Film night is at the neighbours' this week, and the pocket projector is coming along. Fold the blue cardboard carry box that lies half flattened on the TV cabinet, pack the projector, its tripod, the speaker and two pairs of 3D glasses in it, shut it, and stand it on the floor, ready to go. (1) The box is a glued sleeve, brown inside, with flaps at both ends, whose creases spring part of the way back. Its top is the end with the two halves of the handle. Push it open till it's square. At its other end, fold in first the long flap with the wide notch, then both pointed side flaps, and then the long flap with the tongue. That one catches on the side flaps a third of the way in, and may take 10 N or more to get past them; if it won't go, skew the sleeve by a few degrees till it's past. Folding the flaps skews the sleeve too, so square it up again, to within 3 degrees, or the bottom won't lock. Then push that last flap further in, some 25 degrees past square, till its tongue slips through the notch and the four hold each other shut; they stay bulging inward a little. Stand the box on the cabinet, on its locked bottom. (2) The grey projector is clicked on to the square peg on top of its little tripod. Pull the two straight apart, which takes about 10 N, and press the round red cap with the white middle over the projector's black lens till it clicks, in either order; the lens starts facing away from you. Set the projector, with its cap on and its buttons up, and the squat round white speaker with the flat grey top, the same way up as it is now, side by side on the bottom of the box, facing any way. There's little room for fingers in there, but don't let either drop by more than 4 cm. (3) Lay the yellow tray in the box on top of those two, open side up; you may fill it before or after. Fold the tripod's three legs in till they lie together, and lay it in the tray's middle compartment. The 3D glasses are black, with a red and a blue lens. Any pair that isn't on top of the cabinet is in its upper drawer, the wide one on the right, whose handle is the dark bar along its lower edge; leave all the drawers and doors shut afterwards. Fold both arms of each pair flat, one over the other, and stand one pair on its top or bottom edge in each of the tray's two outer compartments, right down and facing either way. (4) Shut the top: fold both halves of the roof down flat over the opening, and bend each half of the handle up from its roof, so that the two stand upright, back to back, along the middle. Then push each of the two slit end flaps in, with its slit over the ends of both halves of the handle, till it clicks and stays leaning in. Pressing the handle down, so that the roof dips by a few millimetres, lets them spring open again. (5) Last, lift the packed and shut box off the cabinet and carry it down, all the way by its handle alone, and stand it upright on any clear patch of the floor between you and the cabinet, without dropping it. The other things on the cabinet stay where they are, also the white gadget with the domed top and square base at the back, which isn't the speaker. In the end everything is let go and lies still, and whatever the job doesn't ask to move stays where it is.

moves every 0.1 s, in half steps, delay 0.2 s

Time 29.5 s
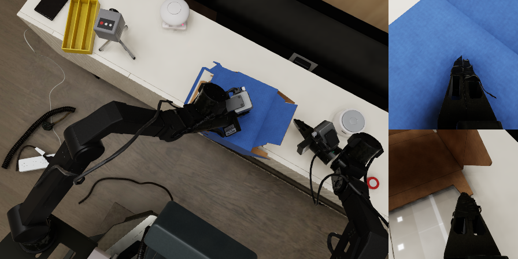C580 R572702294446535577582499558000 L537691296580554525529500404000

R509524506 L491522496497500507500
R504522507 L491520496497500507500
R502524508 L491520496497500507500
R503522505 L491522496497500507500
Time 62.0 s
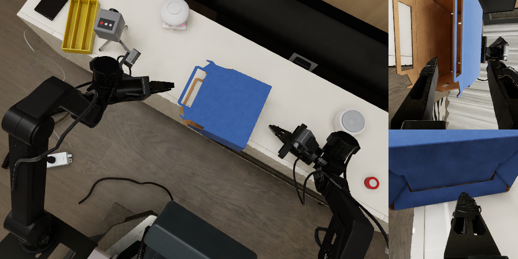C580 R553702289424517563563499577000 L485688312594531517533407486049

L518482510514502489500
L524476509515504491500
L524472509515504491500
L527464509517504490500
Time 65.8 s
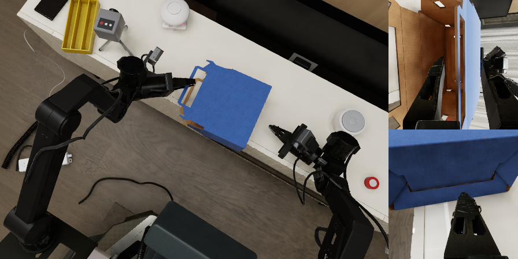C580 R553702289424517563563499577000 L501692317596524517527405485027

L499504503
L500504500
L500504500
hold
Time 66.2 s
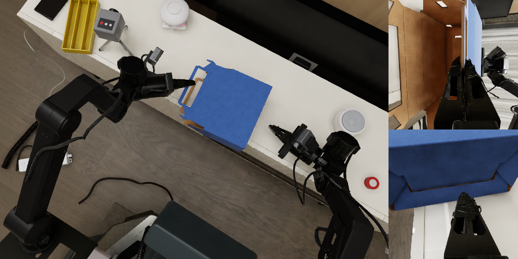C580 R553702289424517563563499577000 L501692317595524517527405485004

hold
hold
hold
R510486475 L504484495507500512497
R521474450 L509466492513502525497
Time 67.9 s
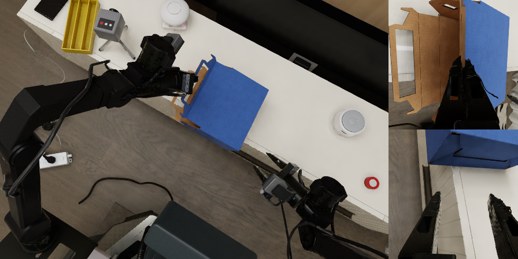C580 R545698265445541573560459569049 L502676314567569529574445461002

R438490479512502467500 L495460508520518525498
R435492490512500467500 L493466511519520523498
R434494496512500467500 L492472510519524523498
R433498509512500467500 L490474511518524522498
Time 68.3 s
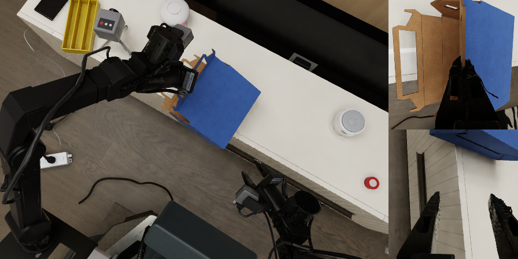C580 R536697260463549579547437561050 L500669315554577533577470444002

R428506513511500468500 L490474511518524522498
R425512523510500466500 L491474512519524519498
R425512530510502466500 L493476511519526516498
R423512535511502468500 L494478513521528515498
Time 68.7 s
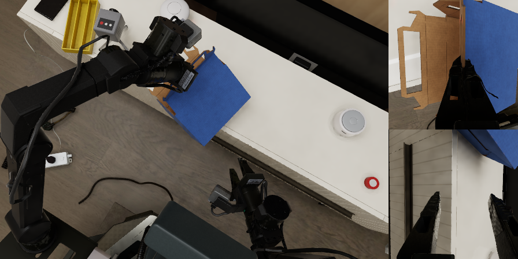C580 R527696263479550584531422554050 L498665317546581535570491429002

R424514537511500468500 L494482513520530514498
R445514522505498481500 L495488508511518507498
R450514519504500483500 L495490508509514504498
R459508521506502480500 L495490508512518504498
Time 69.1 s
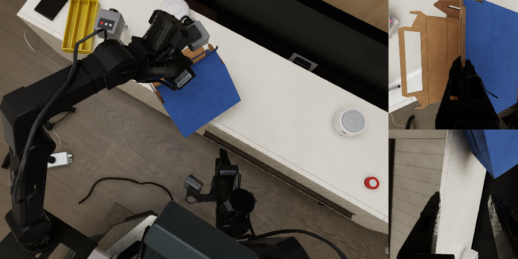C580 R516697270493547588513413548050 L497662319545581537554508417002

R456508524507502481500 L494490509513516506498
R462512511503498489500 L493492507508510505498
R479510504 L494488509510516505498
R491504501 L491484512519526507498
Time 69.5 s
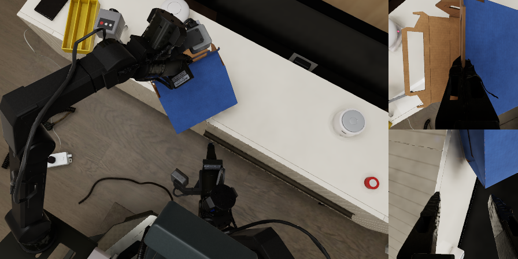C580 R510698274501544590502410544050 L497662320546581537544516412002

L492484514520530506498
L492482514521530504498
L492484514520532502498
L491486512520532502498
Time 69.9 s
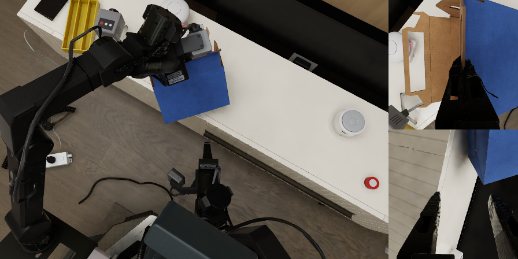C580 R508699274500545590501410545050 L497660322549579538526528408002

L490486513520530502498
L491486512519530500498
L492486514521532499498
L492486514522532501498
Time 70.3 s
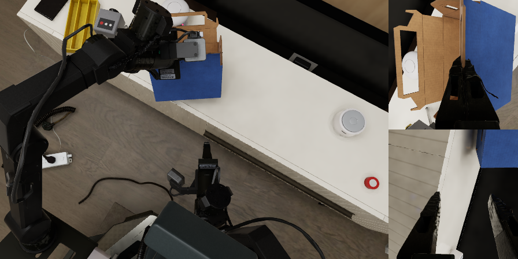C580 R508699274500544590501410544050 L496659323556575535503541409002

L492488510512518500498
L494490506
L495490503
L497492502
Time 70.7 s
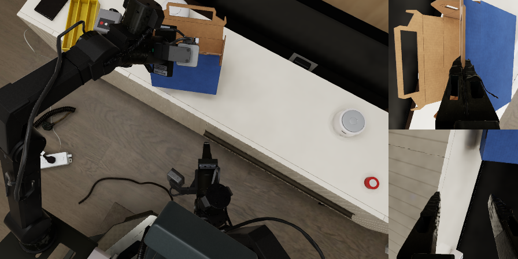C580 R508699274500544590501410544050 L496658325561572532487549414002

L497492502
L498492501
L498492501
L498494501
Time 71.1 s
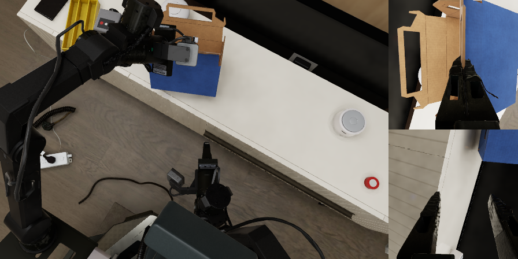C580 R508699274500544590501410544050 L495658325561572532487549414002

hold
hold
hold
hold
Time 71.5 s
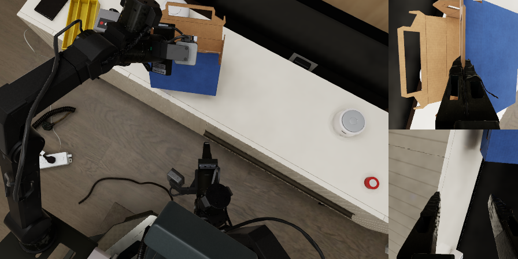C580 R508699274500544590501410544050 L495657325562572533488550414002

R489500523507500500500 L497506483500498500498
R477500547513500499500 L493512466
R469504561516502499500 L491516451500498500498
R465512561516500499500 L494518448
R464512560516498499500 L494526448498498501498
R465514557514500501500 L496530451
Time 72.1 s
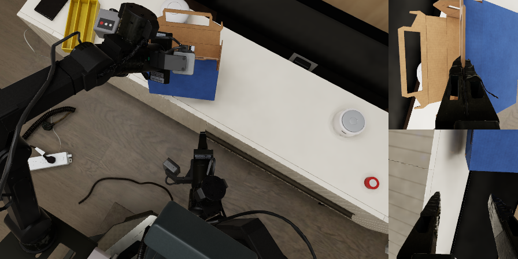C580 R505697283502536593501407536050 L494658320561571535489551415002

R478512537509500499500 L500524465
R479512531507500500500 L499520468
R482510532507498500500 L499520468
R482508535509498499500 L498524462
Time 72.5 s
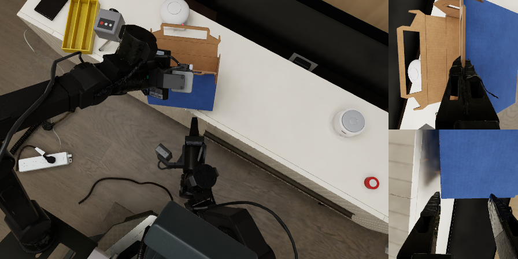C580 R500697292502527596501404527050 L493662314561571536490552415002

R487510524506500499500 L498520471
R492510510 L499520475
R497510502 L501516478
R500506500 L500518477
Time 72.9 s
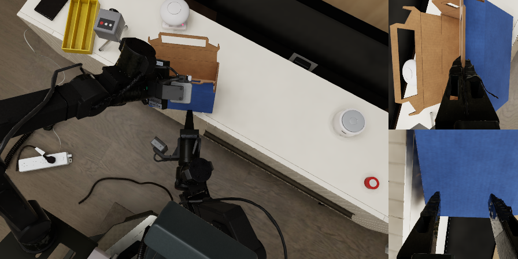C580 R497697298502522598501402522050 L492664309561571535490551415002

L499516479
L500516481
L500514481
L500514481
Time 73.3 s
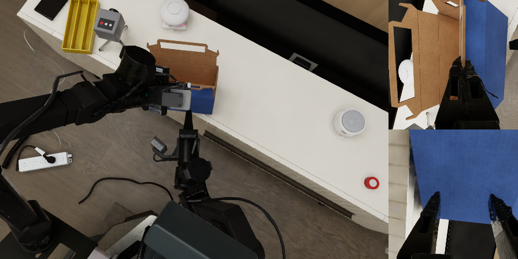C580 R496698298502522598501402522050 L492666306561571535490551415002

L501510486
L500508493
L501504494
L501504497
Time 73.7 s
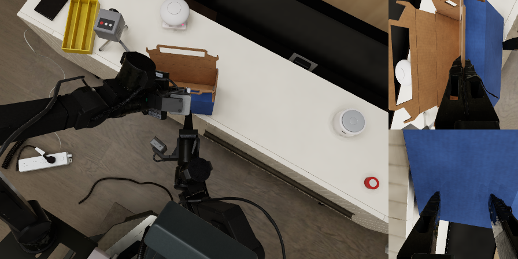C580 R496698298501522598501402522050 L491667304561571535489551415002

L502504496
L501504497
L501504497
L501504497
L501504497
hold
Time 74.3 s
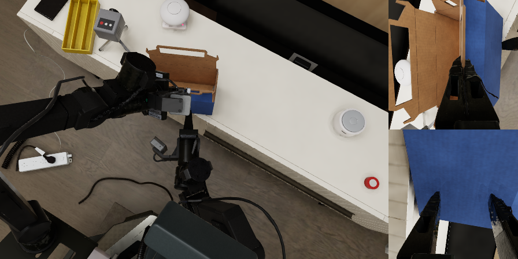C580 R496698298501522598501402522050 L491668304561571535490551414002

hold
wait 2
R498500508504500500500
R499498517508498502500
R500502512506500501500 L499500484
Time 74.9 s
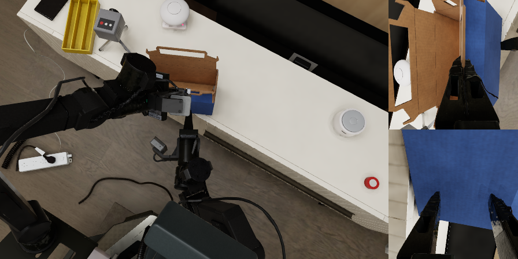C580 R496698298501521598500402521050 L491668303561571535490551414002

R503504505 L497502469
L494502456
L493502455499502498498
L492504453
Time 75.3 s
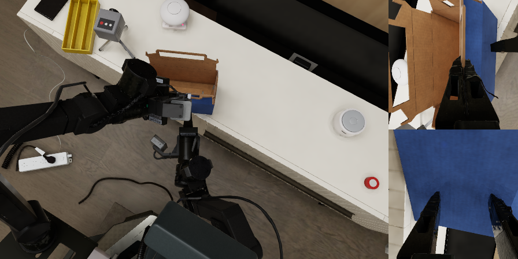C580 R496699300500519598500402519050 L491668300560571536490551415002

L492506453
L496504470
L499500487
L499496498499500498523
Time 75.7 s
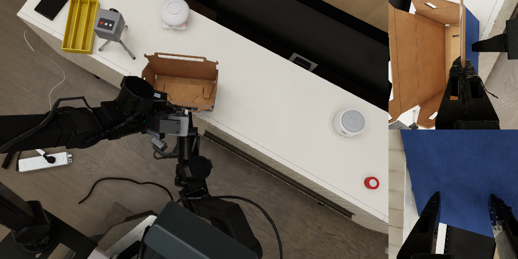C580 R496699300500519598501402519050 L490669293561571535490551414002

L499496498499500498523
L499498498500502500517
hold
hold
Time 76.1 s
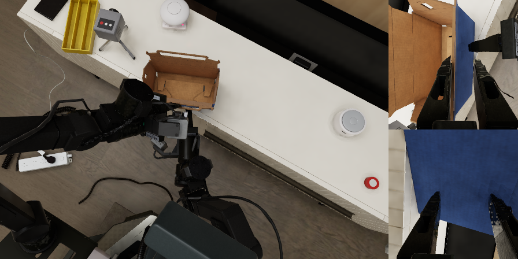C580 R496699300501519598501402519050 L490669291561571535490550414023

hold
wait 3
L502472503497500499500
L504446507493500497500
L516440526484502486500
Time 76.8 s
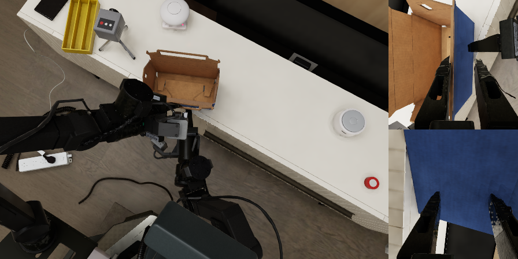C580 R496699300501519598501402519050 L490669291561572533489550414024

L523456537476502480500
L519482550473500483500
L519496547470502486500
L520498548470502486500
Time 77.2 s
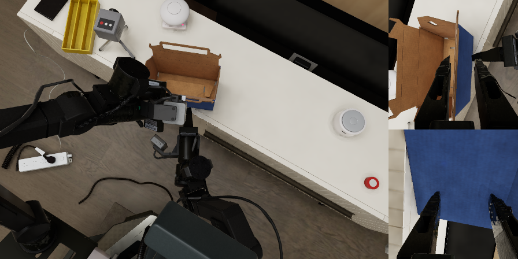C580 R496699300501519598501402519050 L493660294569569521490539408024

L520498551472502485500
L523506549472502485500
L523516545473500486500
L518518533481500493500
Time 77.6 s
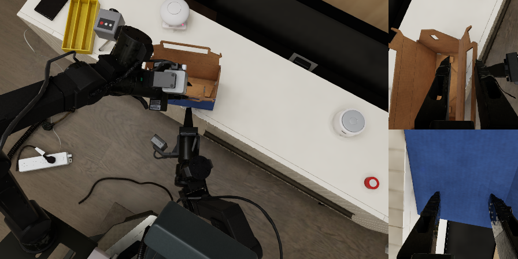C580 R496699300501519598501402519050 L497659301577563503489519403024

L513518525488500496500
L513516518491500494500
L512516516492500495500
L511516514493500497500
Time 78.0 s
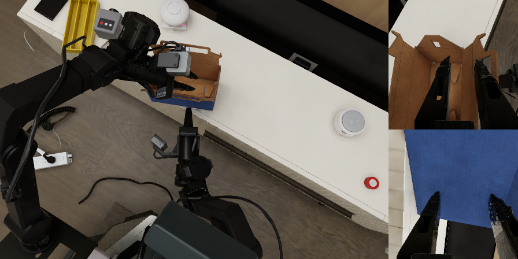C580 R496699300501519598501402519050 L501662305581558494488507401024

L508514514493498497500
L507512512493498497500
L510512513495500496500
L510512513
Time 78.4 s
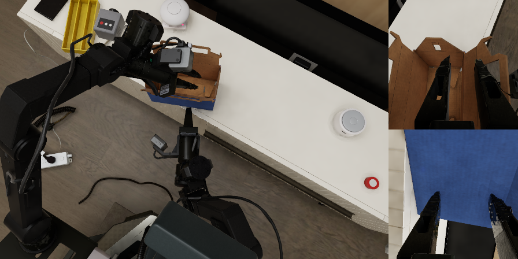C580 R496699300501519598501402519050 L503664307582556491487503401024

L505508511
L501502506
L501498506
L500500504
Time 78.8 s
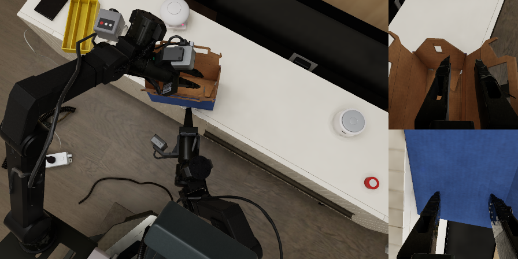C580 R496699300501519598501402519050 L504666308583555489487501401024

L500500504
hold
hold
hold
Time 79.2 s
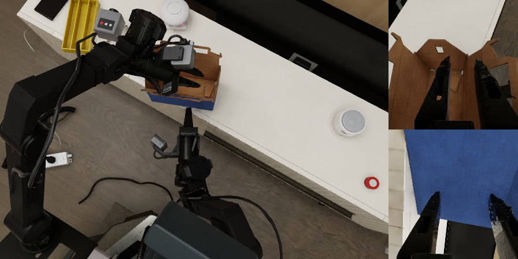C580 R496699300501519598501402519050 L504665308583554490487501401024

hold
R502500508 L508518516498504501500
R503500517500502500500 L513534532497508502500
R506498522500506500500 L512552530498506501500
R505502520 L509556518
R503506512 L502532503
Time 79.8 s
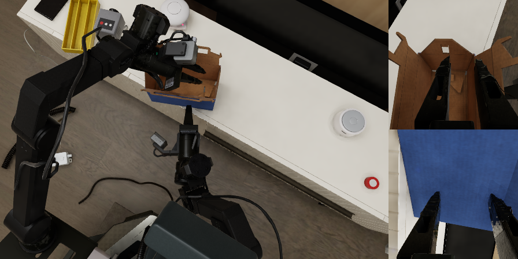C580 R496698301501518598501402518050 L505668311583554488485501401024

R503508505 L502526499499502498500
R501508502 L502528499
R500506500 L499534498
R500506500 L498528497
